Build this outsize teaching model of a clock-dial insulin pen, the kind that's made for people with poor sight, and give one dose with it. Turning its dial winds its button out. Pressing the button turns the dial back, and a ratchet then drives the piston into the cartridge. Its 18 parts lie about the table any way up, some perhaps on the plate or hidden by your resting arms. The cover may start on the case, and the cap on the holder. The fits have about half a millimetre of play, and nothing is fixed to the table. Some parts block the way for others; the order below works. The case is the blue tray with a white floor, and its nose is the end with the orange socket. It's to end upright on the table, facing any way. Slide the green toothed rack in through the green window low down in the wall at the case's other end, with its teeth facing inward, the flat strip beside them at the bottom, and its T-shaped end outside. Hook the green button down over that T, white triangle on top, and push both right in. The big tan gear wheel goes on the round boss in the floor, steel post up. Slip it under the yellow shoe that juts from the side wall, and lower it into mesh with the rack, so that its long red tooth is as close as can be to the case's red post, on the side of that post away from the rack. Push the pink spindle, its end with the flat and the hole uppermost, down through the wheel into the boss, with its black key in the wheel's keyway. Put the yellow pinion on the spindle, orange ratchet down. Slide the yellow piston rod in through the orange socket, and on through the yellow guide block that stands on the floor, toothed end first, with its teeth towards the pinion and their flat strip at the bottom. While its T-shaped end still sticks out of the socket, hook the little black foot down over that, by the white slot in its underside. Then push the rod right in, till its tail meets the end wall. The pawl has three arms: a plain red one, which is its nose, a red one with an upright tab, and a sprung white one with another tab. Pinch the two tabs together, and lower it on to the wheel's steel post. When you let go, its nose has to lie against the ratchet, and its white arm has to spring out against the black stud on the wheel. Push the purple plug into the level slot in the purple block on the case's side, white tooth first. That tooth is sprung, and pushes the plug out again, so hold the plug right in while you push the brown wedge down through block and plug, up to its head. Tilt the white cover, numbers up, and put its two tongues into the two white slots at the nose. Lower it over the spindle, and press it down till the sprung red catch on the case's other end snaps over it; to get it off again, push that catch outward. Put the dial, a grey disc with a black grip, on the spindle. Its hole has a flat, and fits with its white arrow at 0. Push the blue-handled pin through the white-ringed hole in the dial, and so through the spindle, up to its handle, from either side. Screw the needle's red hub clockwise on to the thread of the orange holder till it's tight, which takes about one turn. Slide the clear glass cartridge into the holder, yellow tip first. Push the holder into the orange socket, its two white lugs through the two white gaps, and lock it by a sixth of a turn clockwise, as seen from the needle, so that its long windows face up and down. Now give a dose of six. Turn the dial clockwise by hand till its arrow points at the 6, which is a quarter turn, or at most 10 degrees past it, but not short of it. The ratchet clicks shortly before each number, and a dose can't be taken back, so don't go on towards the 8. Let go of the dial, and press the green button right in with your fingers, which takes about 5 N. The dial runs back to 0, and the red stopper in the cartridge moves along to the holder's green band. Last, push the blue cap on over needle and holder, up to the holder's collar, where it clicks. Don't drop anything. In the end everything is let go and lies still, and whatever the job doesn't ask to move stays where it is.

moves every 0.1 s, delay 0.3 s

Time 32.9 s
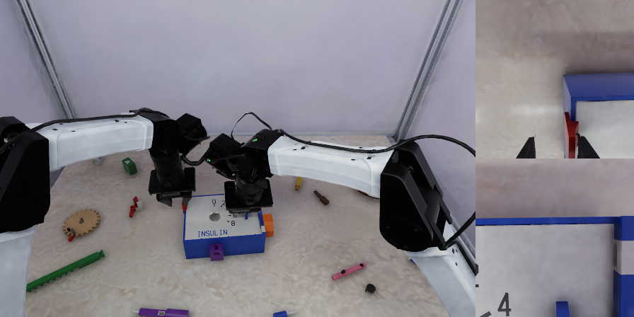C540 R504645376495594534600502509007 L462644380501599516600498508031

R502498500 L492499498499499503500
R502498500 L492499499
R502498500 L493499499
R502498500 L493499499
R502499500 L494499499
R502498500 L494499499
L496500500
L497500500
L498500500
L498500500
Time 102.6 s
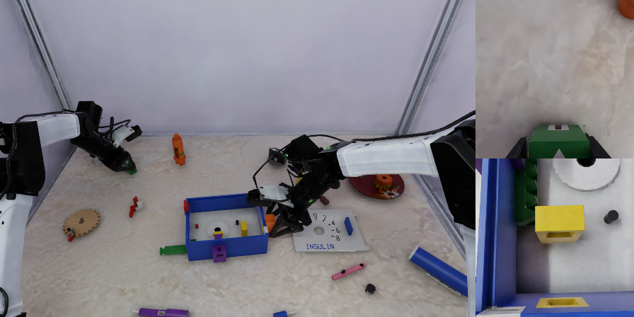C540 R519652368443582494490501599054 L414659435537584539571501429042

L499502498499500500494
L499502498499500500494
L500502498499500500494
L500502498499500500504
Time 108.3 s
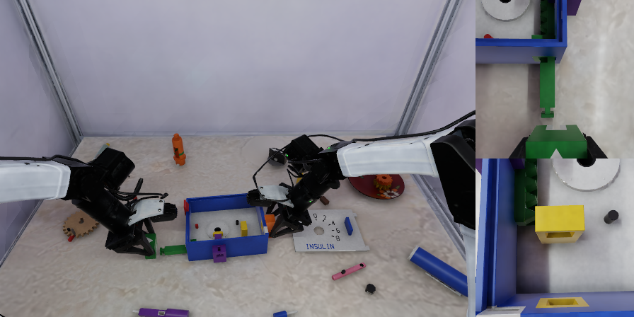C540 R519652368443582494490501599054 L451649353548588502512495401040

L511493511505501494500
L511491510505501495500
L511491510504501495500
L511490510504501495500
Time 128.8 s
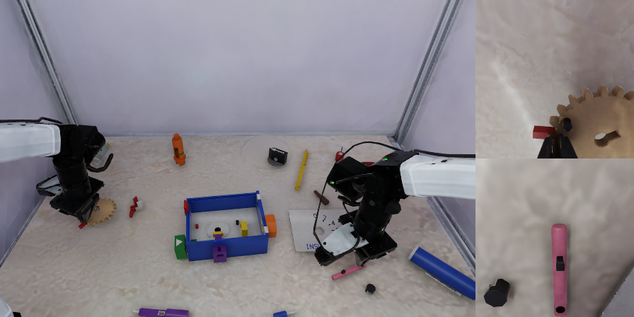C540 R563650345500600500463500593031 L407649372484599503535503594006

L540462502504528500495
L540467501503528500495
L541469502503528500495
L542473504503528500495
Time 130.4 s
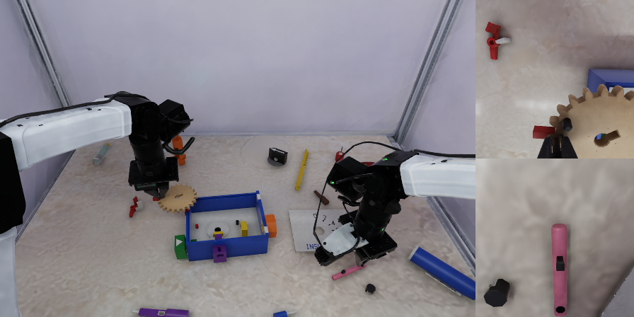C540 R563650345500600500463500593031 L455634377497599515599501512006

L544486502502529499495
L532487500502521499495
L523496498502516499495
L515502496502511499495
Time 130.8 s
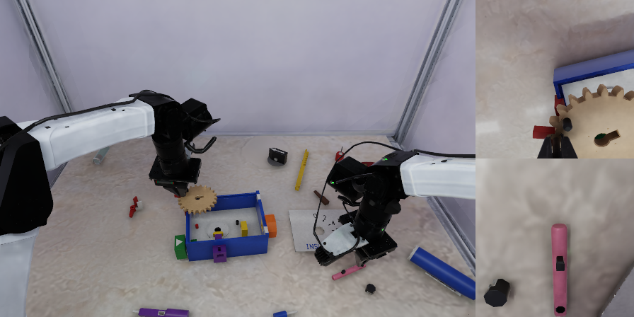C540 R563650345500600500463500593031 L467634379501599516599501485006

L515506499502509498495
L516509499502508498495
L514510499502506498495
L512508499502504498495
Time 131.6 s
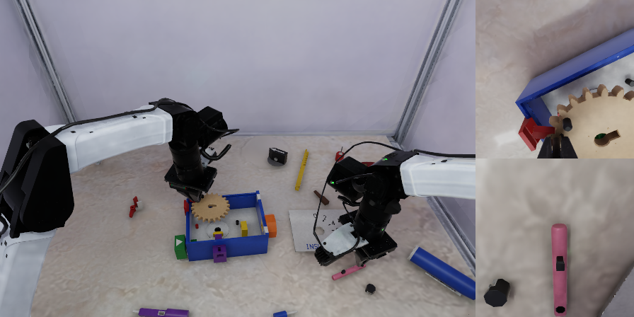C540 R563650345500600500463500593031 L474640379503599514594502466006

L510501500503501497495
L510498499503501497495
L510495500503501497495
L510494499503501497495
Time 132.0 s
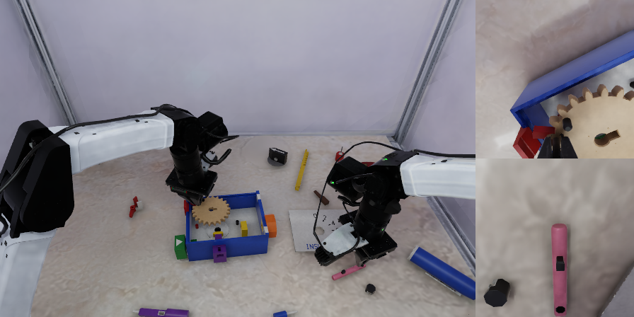C540 R563650345500600500463500593031 L474643379503599514594502465006

L509494499503501498495
L509494498502501498495
L507494498502501498495
L505494499
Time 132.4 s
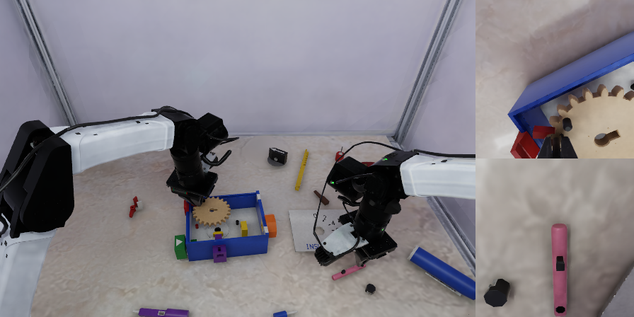C540 R563650345500600500463500593031 L475644379504599515594502465006

L502495501
L500495501
L500495501
L499495500
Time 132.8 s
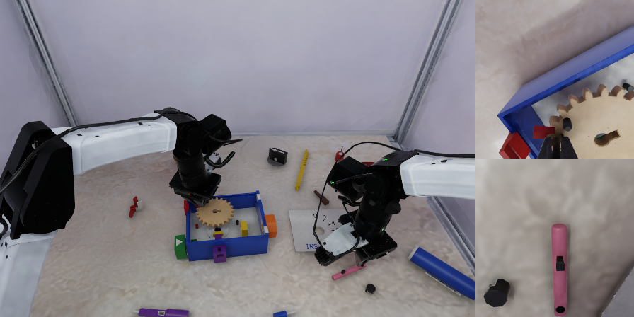C540 R563650345500600500463500593031 L477644379505599516593501463006

L499495500
L499496500
L499496500
L499496500
L500495501
L500496501
L500497501
hold
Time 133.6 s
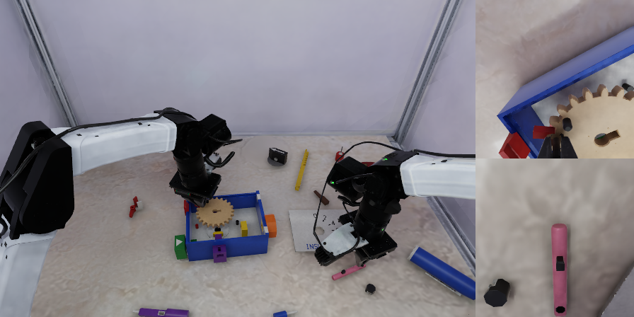C540 R563650345500600500463500593031 L477643379505599516593501463006

hold
hold
L500499502
L500498502
L500498502
L501498502
L501498502
L501498501
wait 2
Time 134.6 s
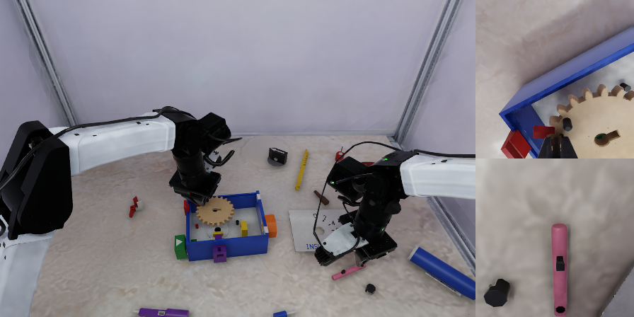C540 R563650345500600500463500593031 L477642379506598517593501463006

L500502500
hold
L500502500
L500503500
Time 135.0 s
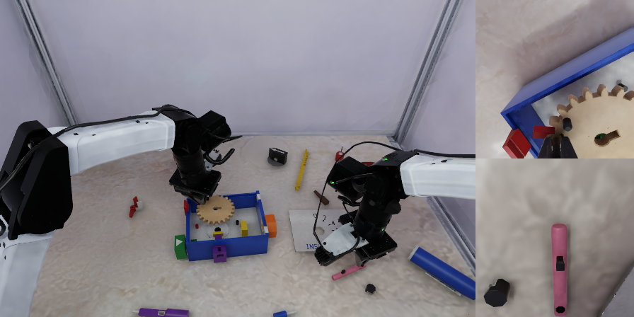C540 R563650345500600500463500593031 L477642379506598517593500463006

L500504499
L500504499
L500504499
L499509500
L498513500499498500495
L498518500
L499524499
L499525500
L500524501
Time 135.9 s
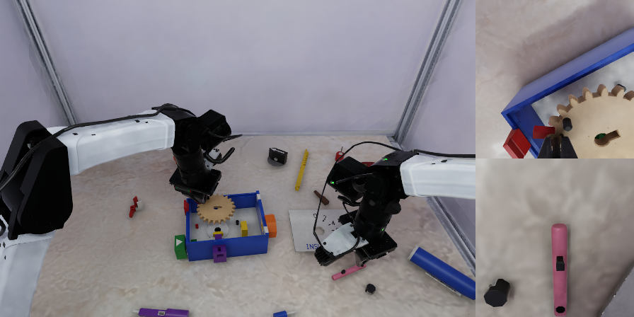C540 R563650345500600500463500593031 L477641379507598517593500464006

L500522502
L500522501
L500522500
L500522499
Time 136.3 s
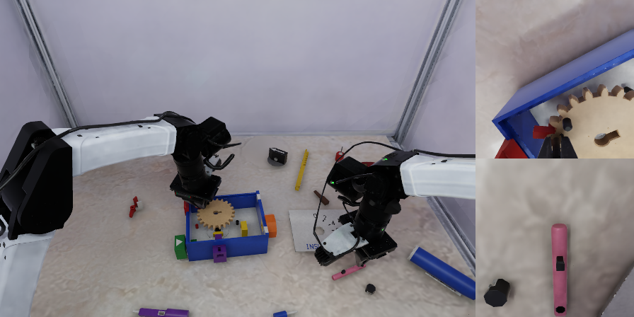C540 R563650345500600500463500593031 L477646379507598517593500465006

L500522497
L500521497
L499518498
L499515499
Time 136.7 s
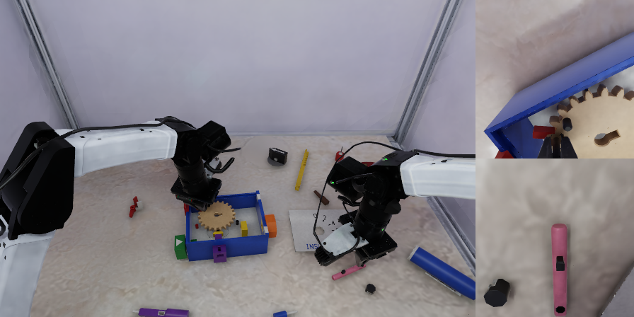C540 R563650345500600500463500593031 L477648379507598518594499465006

L499514499
L498514498
L498514498
L498513498
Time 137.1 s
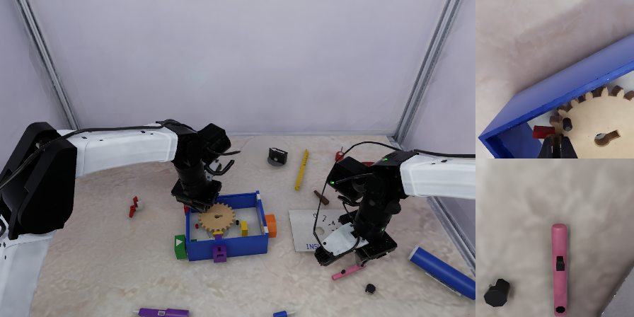C540 R563650345500600500463500593031 L477649379507598518594499465006

L499509498
L500503500
hold
L500498501
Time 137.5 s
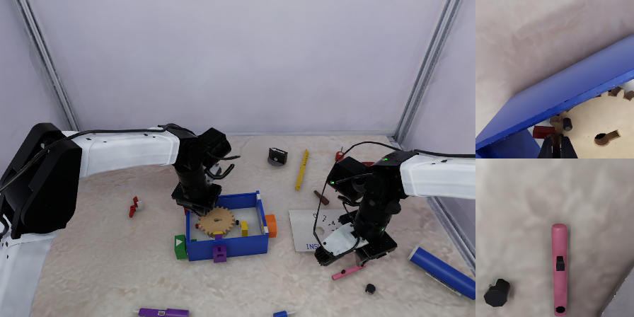C540 R563650345500600500463500593031 L477653378506598516594500465006

L500498501
L500498501
hold
L500498500
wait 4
L501501497
L502502495
L501503494
L502504491
L503504489
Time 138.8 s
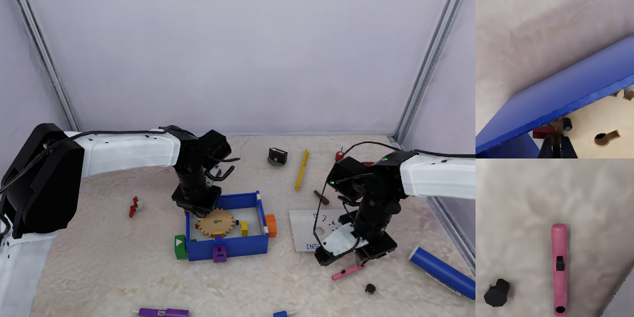C540 R563650345500600500463500593031 L477653378506598516594500465006

L503504488
L503507488
L503509487
L503509487497501501495
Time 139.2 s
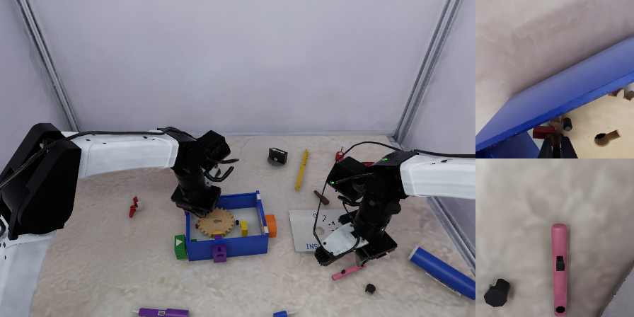C540 R563650345500600500463500593031 L477653378507598518594500466006

L503509487496501501495
L503509487496501501495
L503509488496501501495
L502507491497501501495
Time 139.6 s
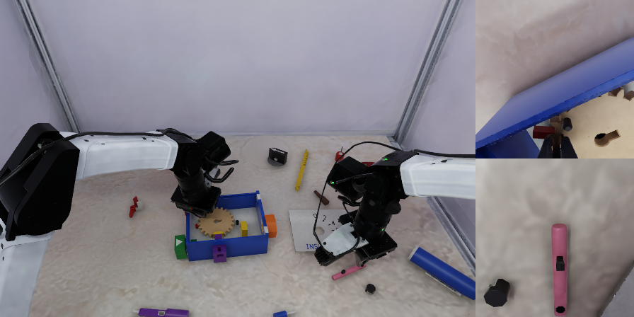C540 R563650345500600500463500593031 L477653378507598520594500467006

L502505494
L501504495
L501504496
L499504497
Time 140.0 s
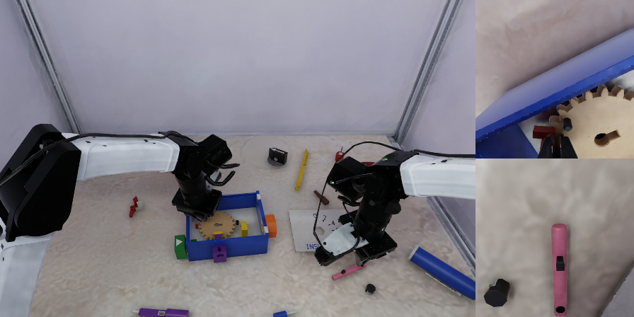C540 R563650345500600500463500593031 L477654376507598518594500466006

L498502498
L498501499
L498501499
L498501499
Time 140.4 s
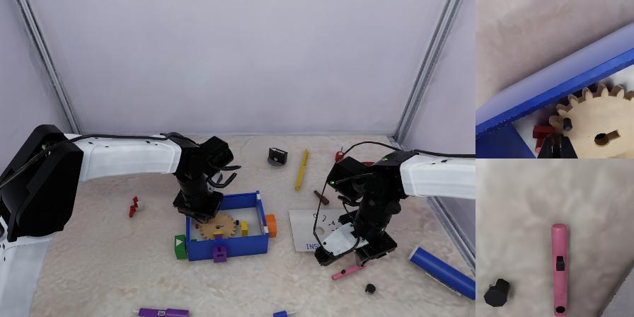C540 R563650345500600500463500593031 L478655375507598517594500466006

L499501499
L499501499
L499501499
L499501499
L499501498500501501495
L500501498500503501495
L500500498
L500500498
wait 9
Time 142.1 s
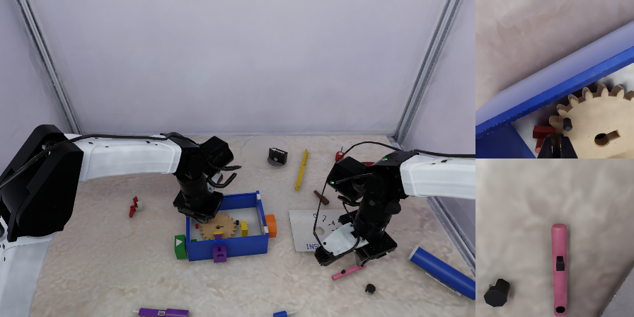C540 R563650345500600500463500593031 L478655375507598517594500465006

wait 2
L499498501
L498496503
L497495506499499500495
L496494508
L496494511500497500495
L497494513
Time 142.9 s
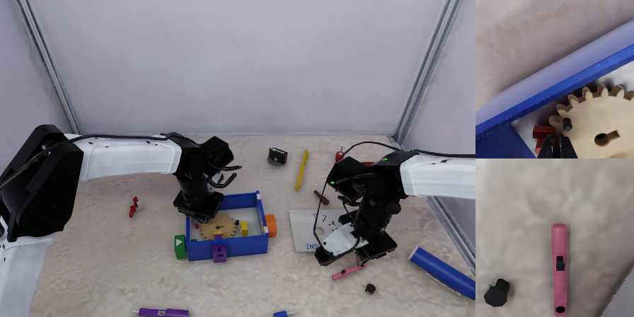C540 R563650345500600500463500593031 L478655375506598517593500463006

L498494512
L499494511
L499494511
L499494511
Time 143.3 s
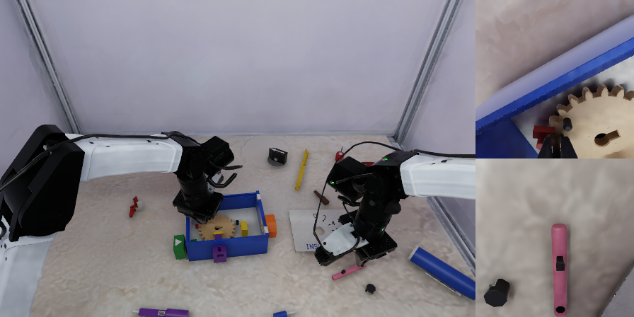C540 R563650345500600500463500593031 L477655375505599516593501463006

L499494511
L499494511501498498495
L499495510502498498495
L501495508
L500496507
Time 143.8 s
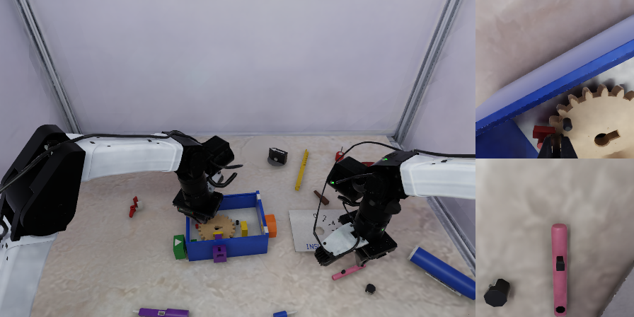C540 R563650345500600500463500593031 L477655375505599514593501463006

L500496507
L500496506
L501496506
L500497505
L501497502
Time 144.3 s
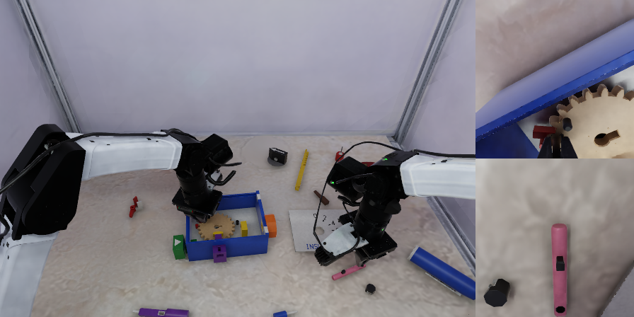C540 R563650345500600500463500593031 L477655376506599514593500464006

L504497500
L504498500
L504498500
L504498500
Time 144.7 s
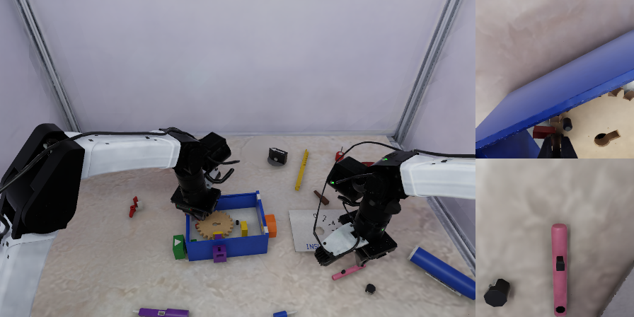C540 R563650345500600500463500593031 L476654377505599515594500465006

L503498500
L502498501
L502498501
L502498501
L502498501
L502498501
L501498501
L501498501
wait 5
L502499498
L503500495
L504501492
L503501491
L501504488
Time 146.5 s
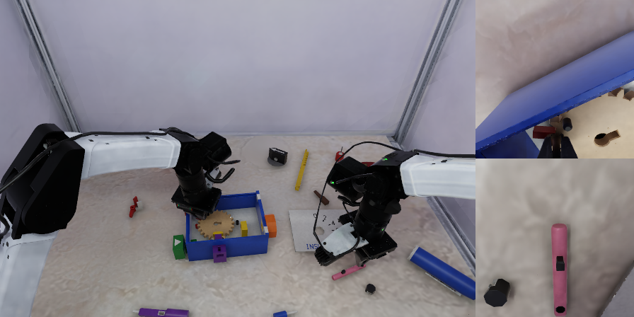C540 R563650345500600500463500593031 L477654378506599516594500465006

L500506488
L498507488
L496507488
L495507489
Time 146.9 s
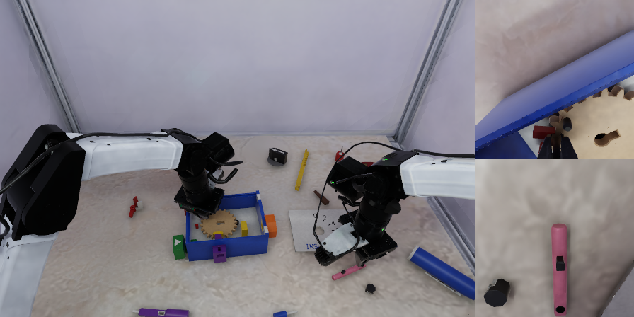C540 R563650345500600500463500593031 L479654378506598518593501464006

L495507489497498501495
L495507489497498501495
L495507489497498501495
L495506489497499501495
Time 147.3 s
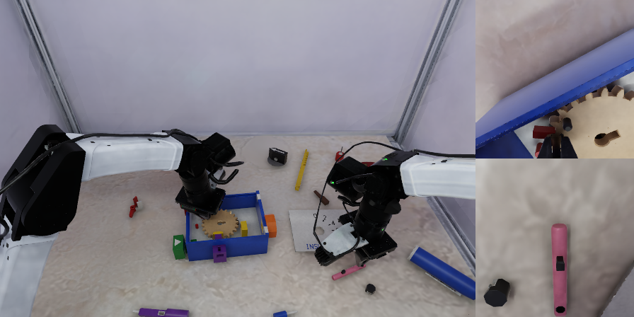C540 R563650345500600500463500593031 L479654377507598519593500464006

L497504491
L499502494
L499502495
L499502495
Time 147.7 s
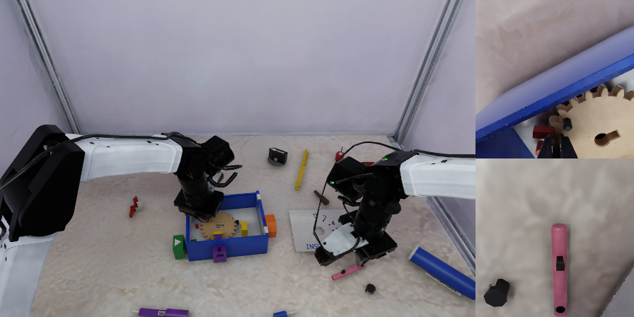C540 R563650345500600500463500593031 L478655376506598518594500465006

L499502495
L498502496
L498502496
L498501496
L498501496
L499501497
L499501497
L499501497
L499501497
L499501497
L499501497
L499501497
L499501497
L499501498
L500501498
L500501498
L500501498
L500501496499502501495
L499501495498503502495
L499501495498503502495
L500500495498503501495
L500501496498503501495
L500501497498502501495
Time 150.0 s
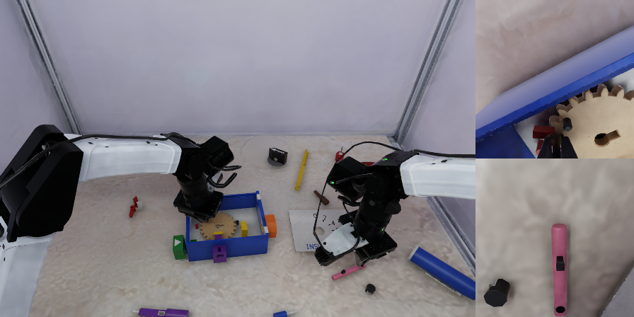C540 R563650345500600500463500593031 L478655376506598518594500466006

L500500497
L500500498
hold
hold
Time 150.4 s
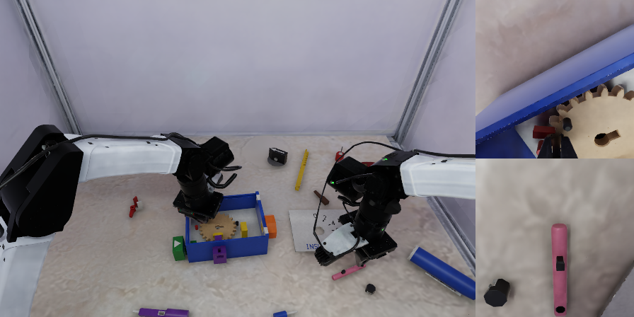C540 R563650345500600500463500593031 L478655375506598518594501465006

hold
L502500506
L502500506
L502500506
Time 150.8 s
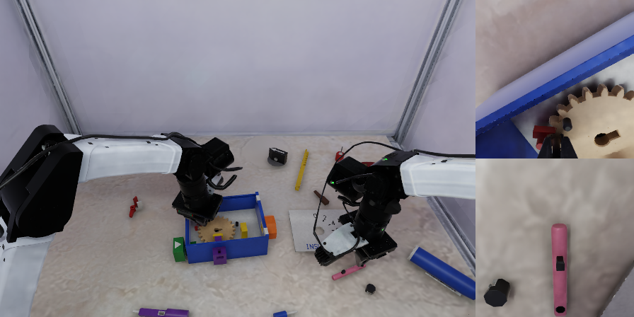C540 R563650345500600500463500593031 L477655373505599515593501463006

L502500506
R499515501 L501500504501499499504
R499530501 L500500501500499500500
R499530501
R499532500 L500500501500499500514
R497528503 L500500501500499500514
R497525503 L501500502501499499511
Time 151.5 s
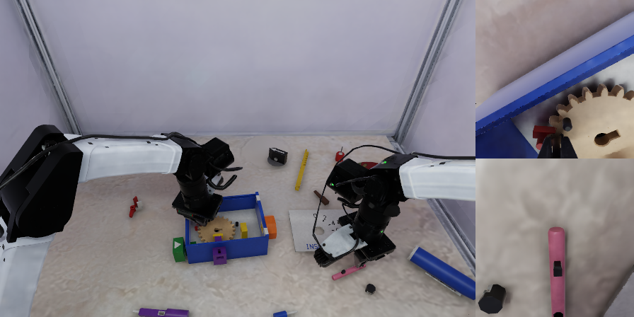C540 R563653345500600500463500593031 L477655373505599515593501463006

R499523501 L502500508503499499500
R499516501 L502489510504499498500
R499510501 L502479510504499499500
R500508500 L501470509504499499500
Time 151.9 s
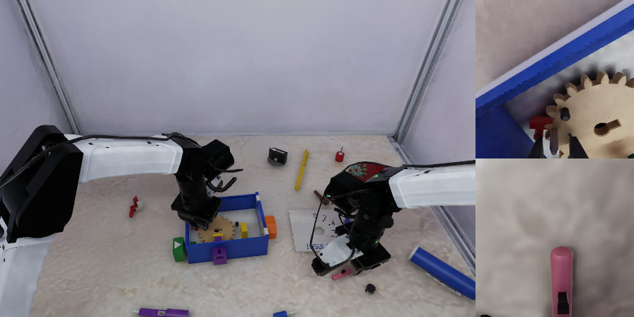C540 R563660345500600500463500593031 L477655371504599511593501462018

R501508498 L499467507503499499500
R502508497 L496470503
R502508497 L494477501
R502507497 L495477501
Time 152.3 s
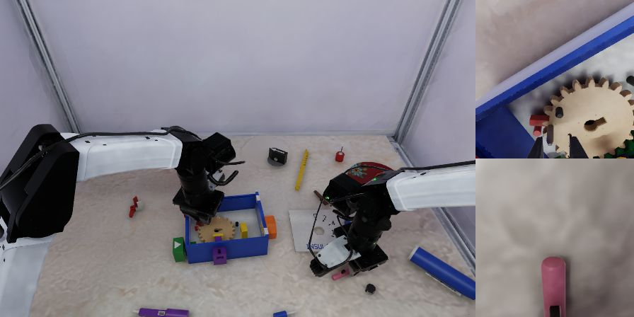C540 R562661346499600501463498593031 L478651372506599513593500462018

R501504498 L495478502
L496476503
L497476504503499499500
L496477503503499499500
